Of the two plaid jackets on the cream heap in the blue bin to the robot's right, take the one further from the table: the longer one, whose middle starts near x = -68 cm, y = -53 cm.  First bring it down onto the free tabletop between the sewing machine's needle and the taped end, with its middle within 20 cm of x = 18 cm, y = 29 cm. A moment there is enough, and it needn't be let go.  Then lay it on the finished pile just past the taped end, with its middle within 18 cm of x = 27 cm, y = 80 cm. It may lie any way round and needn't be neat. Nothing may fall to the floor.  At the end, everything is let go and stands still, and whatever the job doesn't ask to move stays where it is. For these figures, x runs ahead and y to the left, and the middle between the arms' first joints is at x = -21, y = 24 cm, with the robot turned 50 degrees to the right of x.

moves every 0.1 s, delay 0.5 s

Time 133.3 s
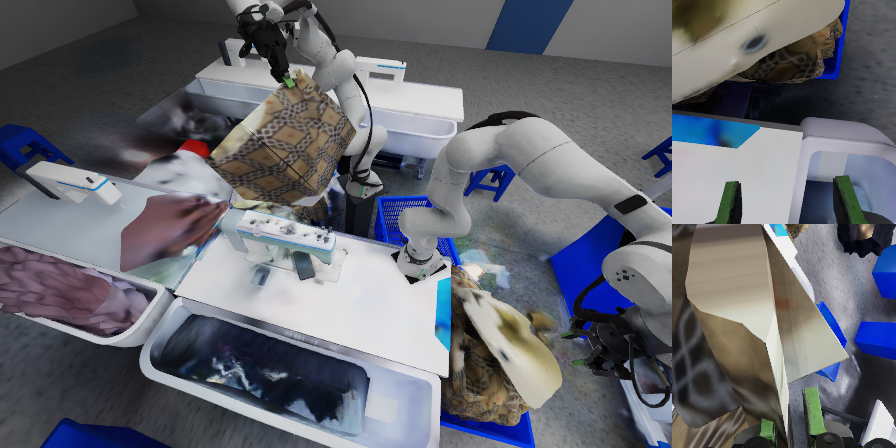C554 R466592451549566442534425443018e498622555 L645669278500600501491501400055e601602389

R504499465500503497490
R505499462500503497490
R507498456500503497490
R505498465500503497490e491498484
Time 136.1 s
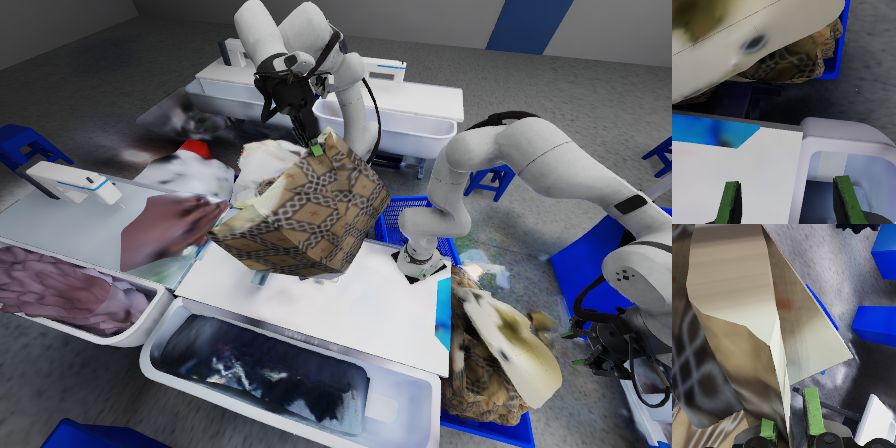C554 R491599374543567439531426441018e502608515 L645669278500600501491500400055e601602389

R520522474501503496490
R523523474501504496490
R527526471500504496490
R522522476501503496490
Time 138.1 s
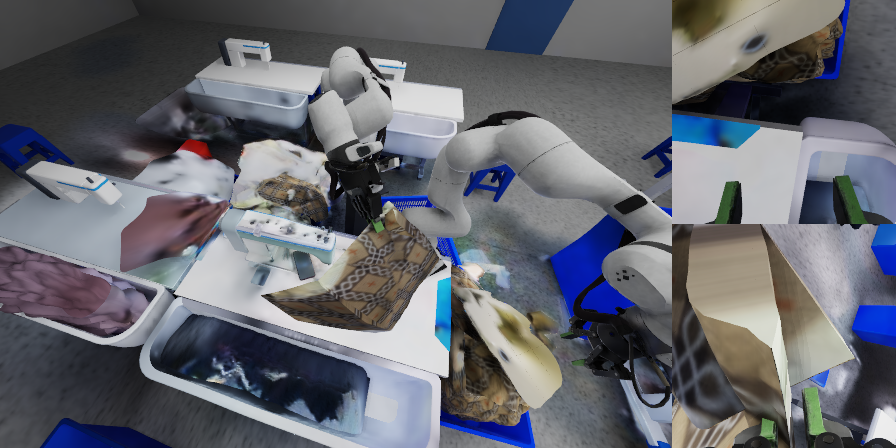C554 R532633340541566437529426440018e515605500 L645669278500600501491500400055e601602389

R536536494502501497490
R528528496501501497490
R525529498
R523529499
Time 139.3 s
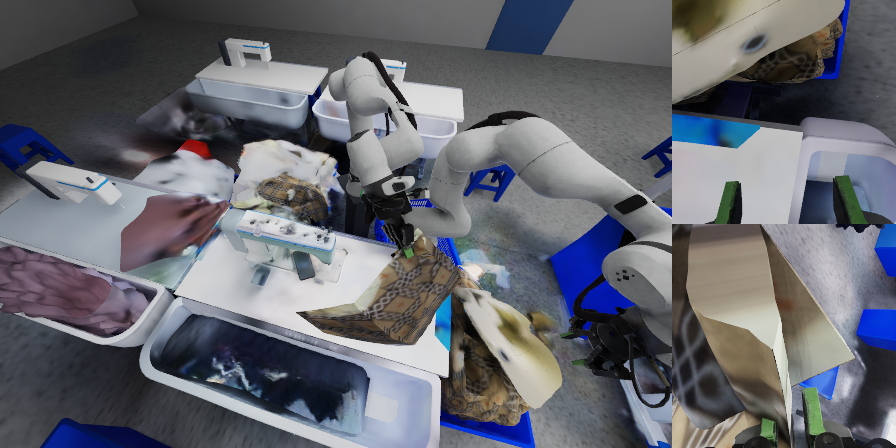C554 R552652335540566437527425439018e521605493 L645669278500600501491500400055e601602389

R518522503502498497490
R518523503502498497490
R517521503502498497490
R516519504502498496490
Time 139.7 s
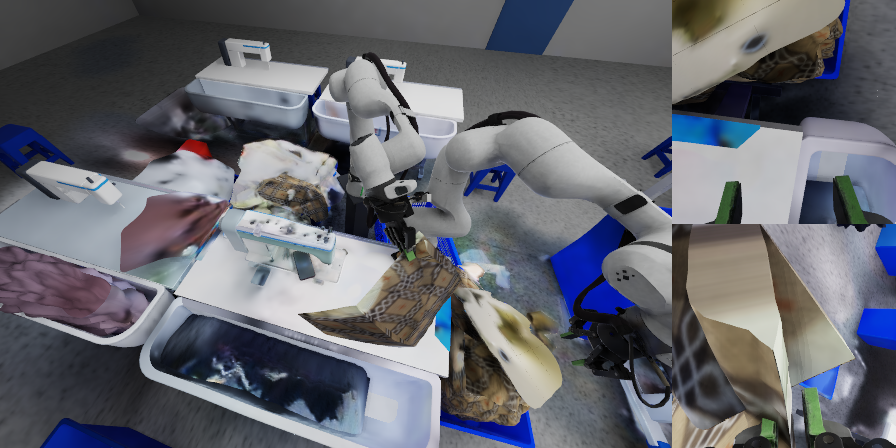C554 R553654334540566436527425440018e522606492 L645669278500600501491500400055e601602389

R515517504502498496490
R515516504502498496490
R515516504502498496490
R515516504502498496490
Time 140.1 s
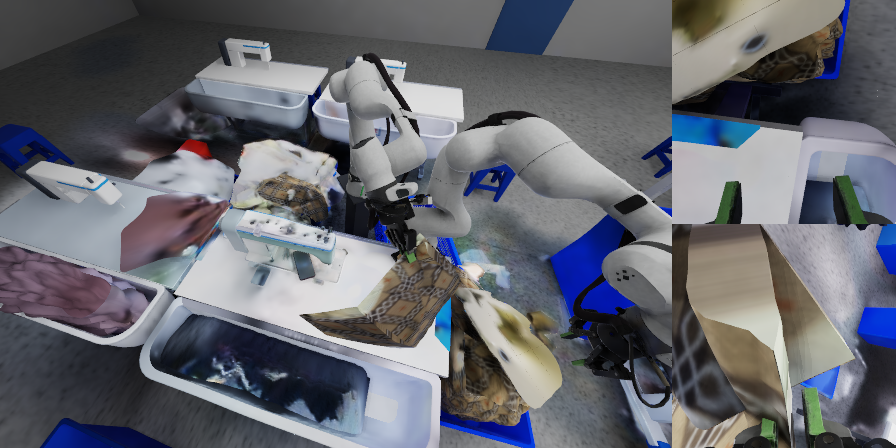C554 R554656334539566436527425440018e522606492 L645669278500600501491500400055e601602389

R513514503502498497490
R509509502501499497490
R504504501
hold
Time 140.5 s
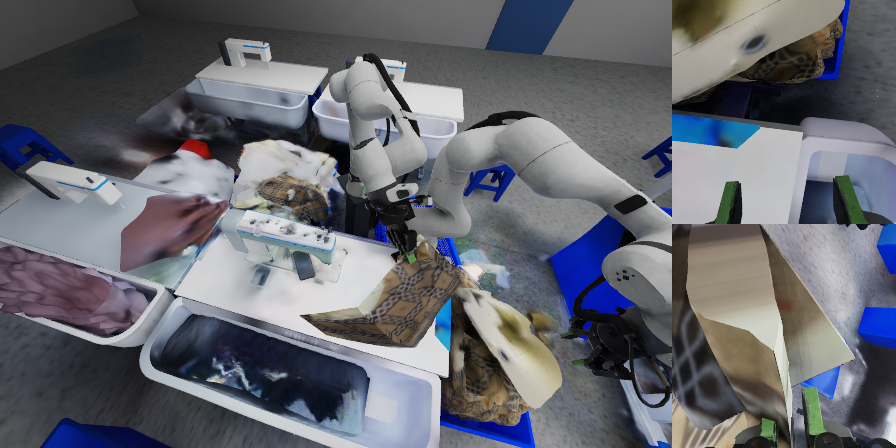C554 R554657334540566436527425439018e522606491 L645669278500600501491500400055e601602389

hold
R500498500
R501498500
R501498500
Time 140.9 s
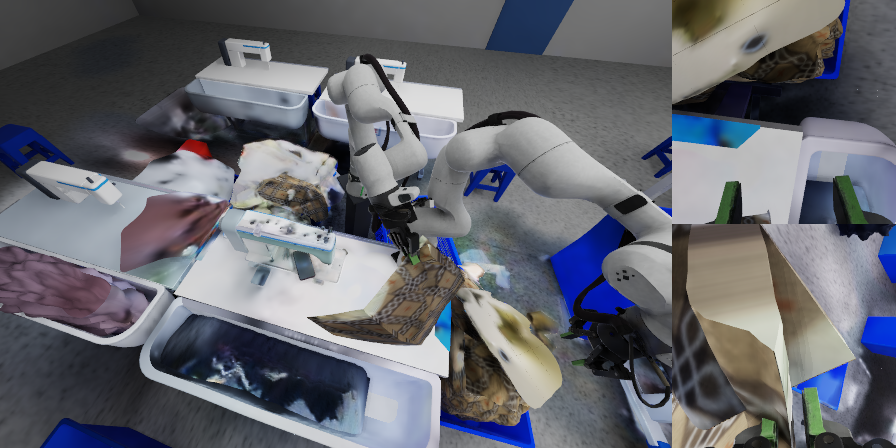C554 R558661335543565438525425439018e520607491 L645669278500600501491500400055e601602389

R500498500
hold
hold
R498499500
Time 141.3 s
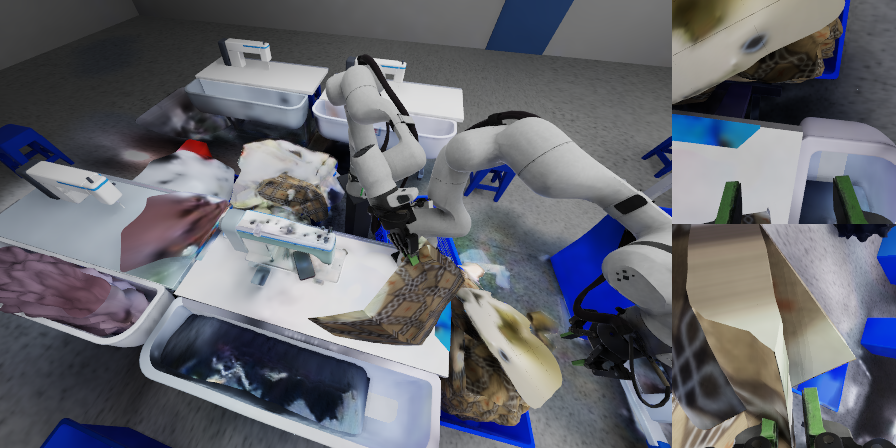C554 R558661335543565438525425439018e518607490 L645669278500600501491500400055e601602389

hold
R501501495500505501490
R503504490500510500490
R505508486501513500490
R507510484501515501490
R504512487500514501490
R501513489500513501490
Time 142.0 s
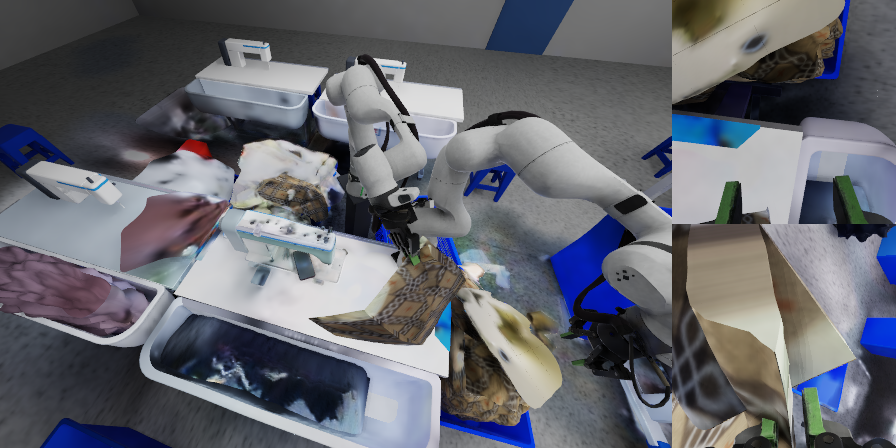C554 R558660334542565437523425438018e519607489 L645669278500600501491500400055e601602389

R492517498499508500490
R485523505498503500490
R477520514496499500490
R472516520495495499490
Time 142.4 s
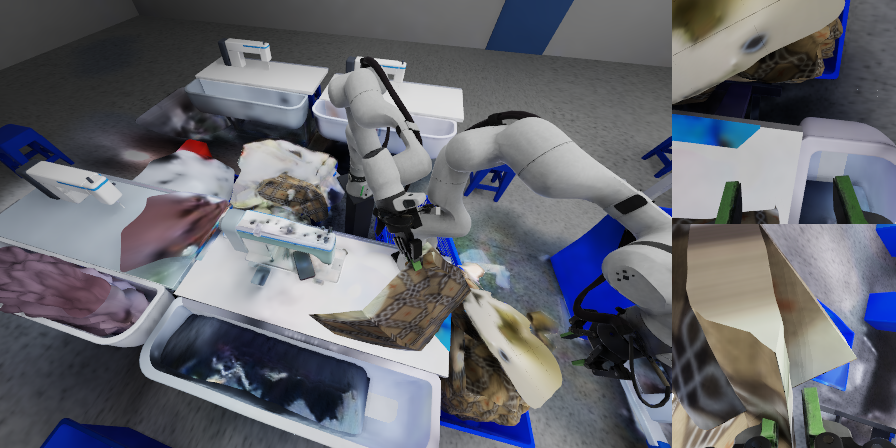C554 R561663329534565432514425435018e521608487 L645669278500600501491500400055e601602389

R471511522493493499490
R471509523492492499490
R473509523492491498490
R476510524492491497490
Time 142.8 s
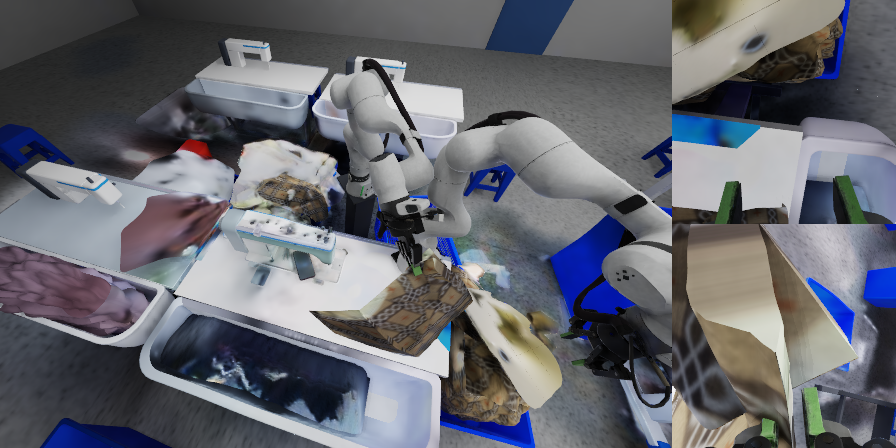C554 R558667330532564430511424436018e521608487 L645669278500600501491500400055e601602389

R478511525491490497490
R480511525490490497490
R482512525490489497490
R483513526490489497490
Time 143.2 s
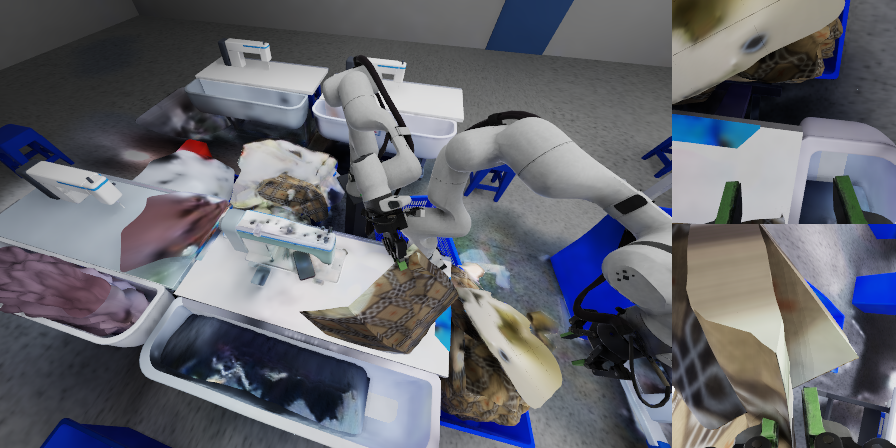C554 R549670336535560428515420441018e512608492 L645669278500600501491500400055e601602389

R484514526489489497490
R484515526489489498490
R486516526488489498490
R487516525488489498490e438556522
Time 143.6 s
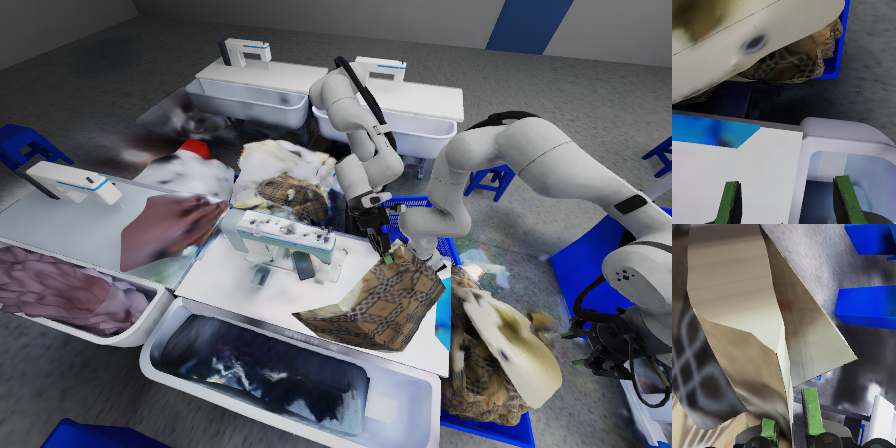C554 R538673342541553426518416449017e495614497 L645669278500600501491500400055e601602389

R487516524489490497490e441560522
R486517523490491496490
R485516522492493493490
R485514521494494492490
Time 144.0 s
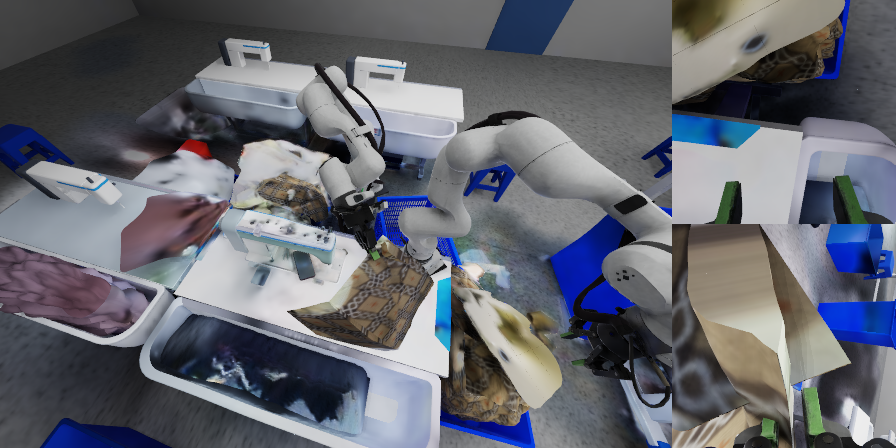C554 R531677347546547425521412457017e482622502 L645669278500600501491500400055e601602389

R485514520494494493490
R485517520495493494490e469559525
R494517517497493496490e475550517
R497517517497493495490
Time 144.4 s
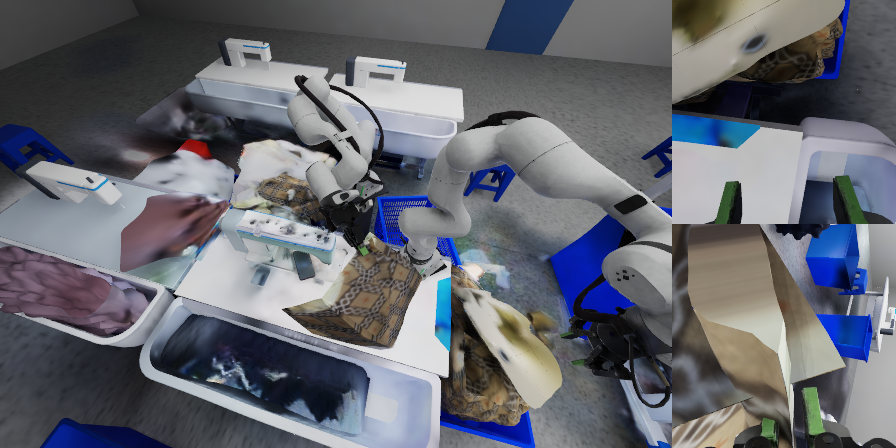C554 R522680353550540424522408467017e469635509 L645669278500600501491500400055e601602389

R500515515498494494490
R500515515498494494490
R504514512499494496490e488537510
R506515512499494497490e490537509
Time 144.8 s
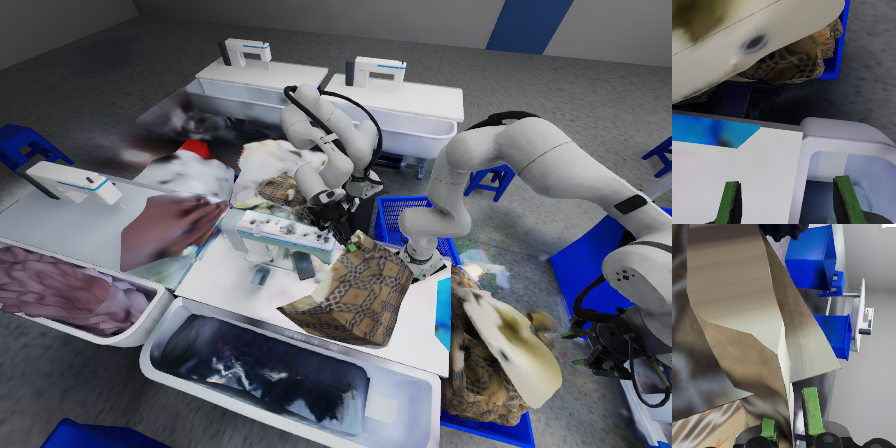C554 R513682357553534422520406473017e461646516 L645669278500600501491500400055e601602389

R507515511499495497490
R507514510499495497490
R506514509500495497490
R507515509500495497490
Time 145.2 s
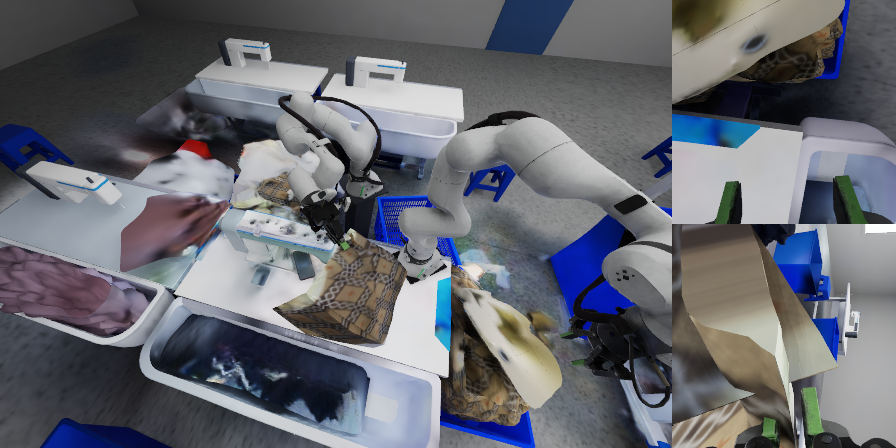C554 R508683360555529422517404477016e457658521 L645669278500600501491500400055e601602389

R506516509500495498490e495530506
R507516509500494499490e495530505
R509515507501495498490
R511512505501495497490
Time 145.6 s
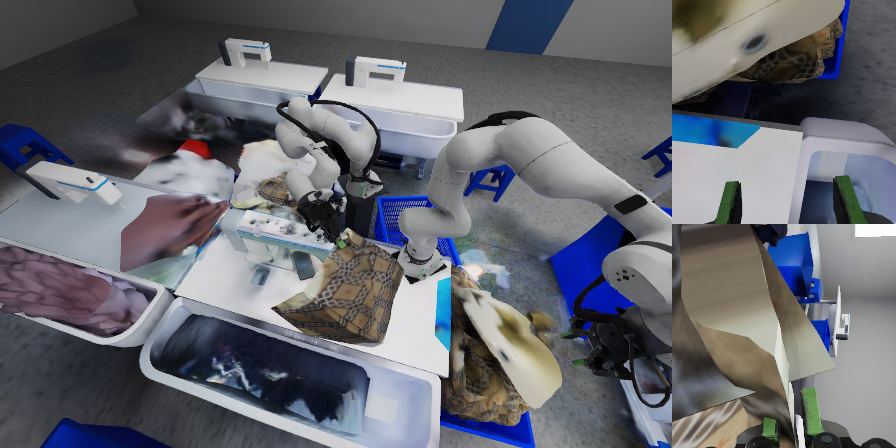C554 R506684361556526421515403479016e455664523 L645669278500600501491500400055e601602389

R513511504502496498490
R514511503502496499490
R515511503503496499490
R514510503502496499490
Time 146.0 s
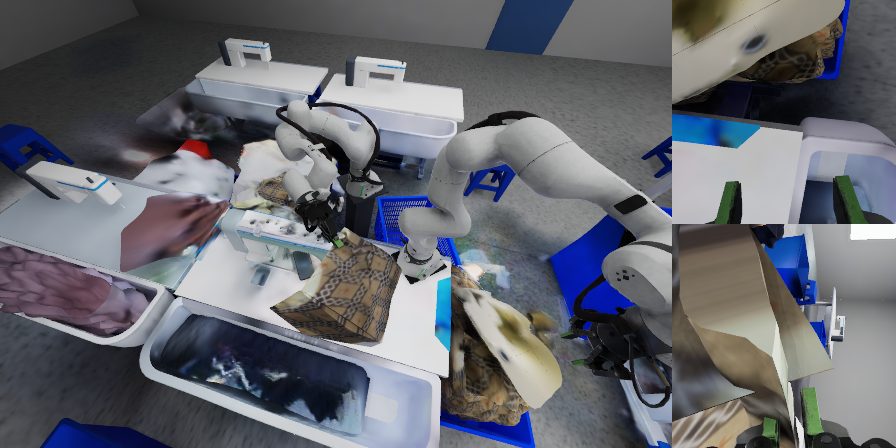C554 R504685363557524422516403481016e454669525 L645669278500600501491500400055e601602389

R511508502502497499490
R508505501
R505503500
R503501500
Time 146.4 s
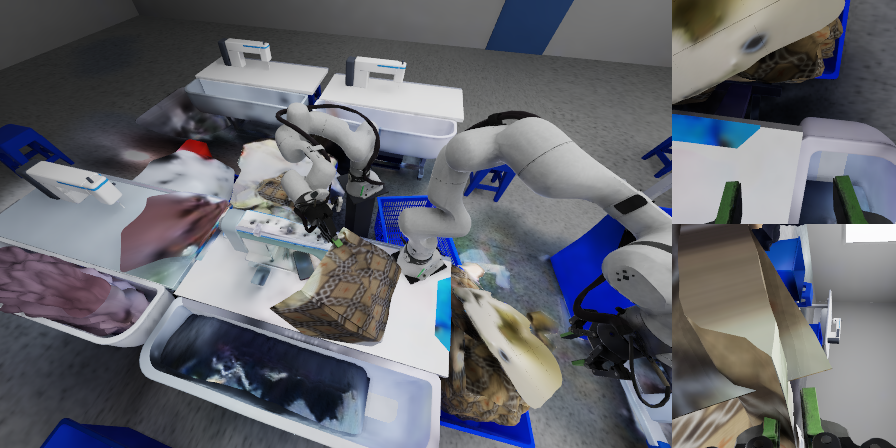C554 R505686363558524422515403482016e454672526 L645669278500600501491500400055e601602389

hold
hold
hold
hold
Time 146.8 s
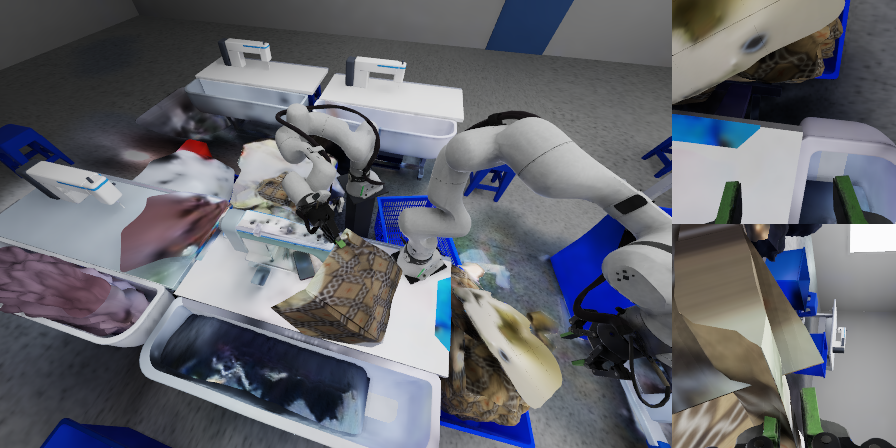C554 R507688364560525424515403481016e454672525 L645669278500600501491500400055e601602389

hold
L495500502499504501500
L490501505499507502500
L480501509498514504500
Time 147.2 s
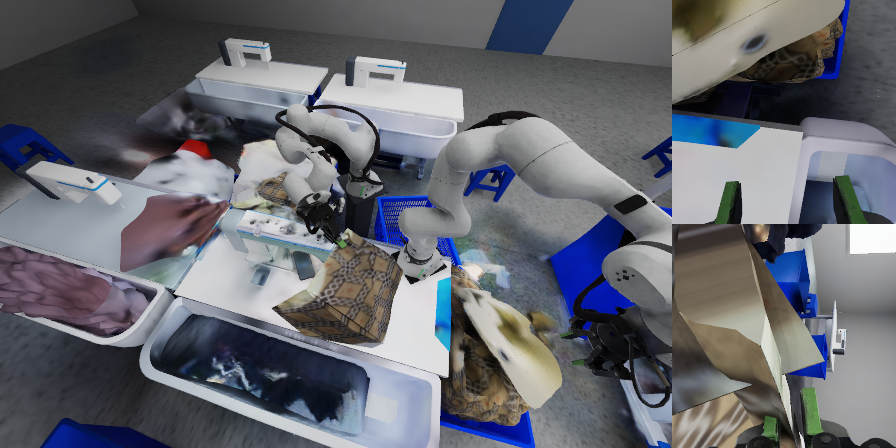C554 R508688364561525424515403480016e454672525 L644669278500600500490500401055e601602390

L471501513498519507500
L460501517497525509500
L452501520496530511500
L448501523495533512500
L446502524495534513500
L446502525495535514500
L447503525495535514500
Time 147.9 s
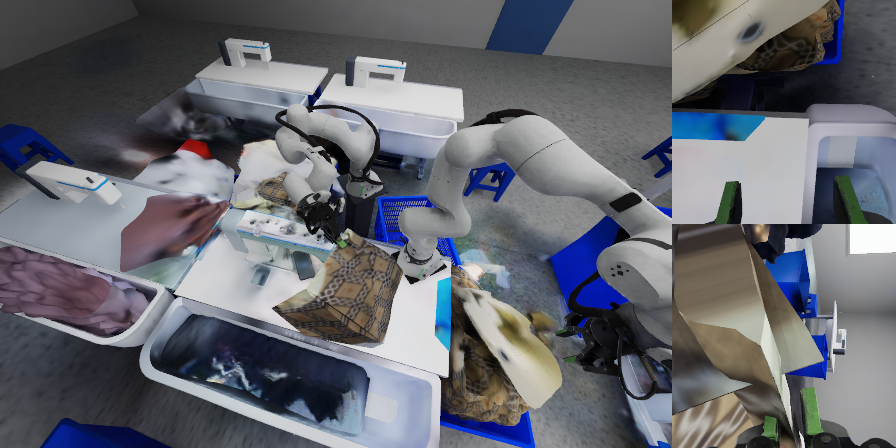C554 R508688364561525424515403480016e454672525 L637669281494600500472498404055e601602394

L447503524495535514500
L448503524495535514500
L448502524495535514500
L448502523495535514500
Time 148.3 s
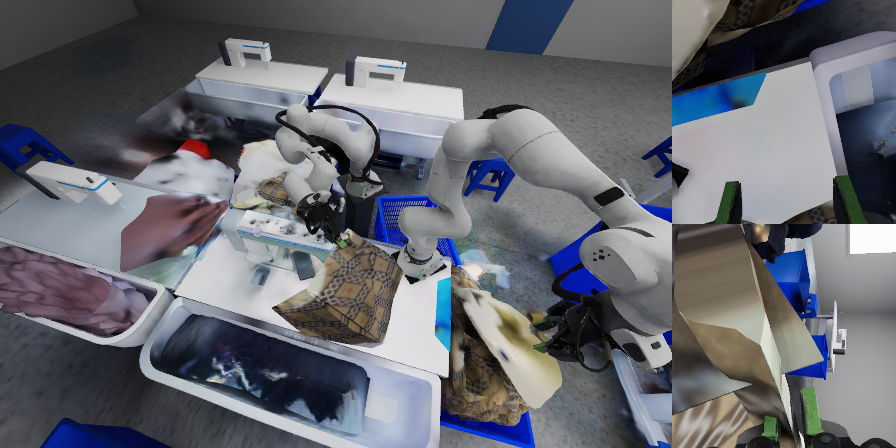C554 R508688364561525424515403480016e454672525 L621669287482598500442490419055e603604402

L448501523494535514500
L449501523495535514500
L451501523495535514500
L454501522495535515500
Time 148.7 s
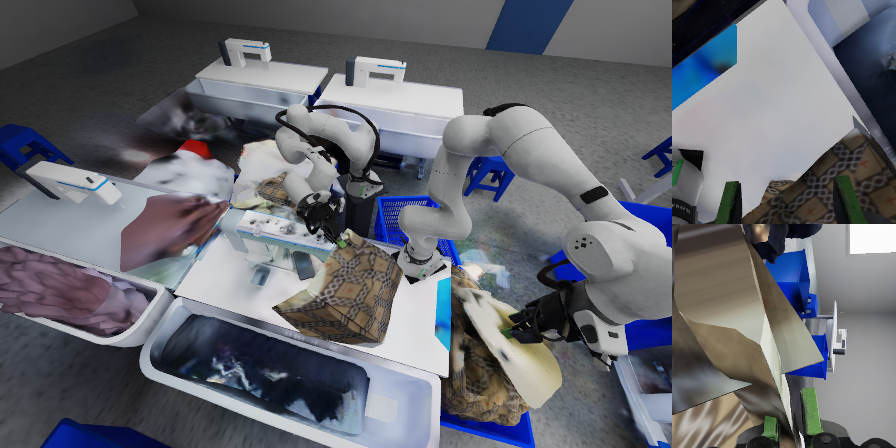C554 R508688364561525424515403480016e454672525 L606669294470595505420478444055e607606408

L458502520495534515500
L462502518496534515500
L464503517496534514500
L466503516496535514500
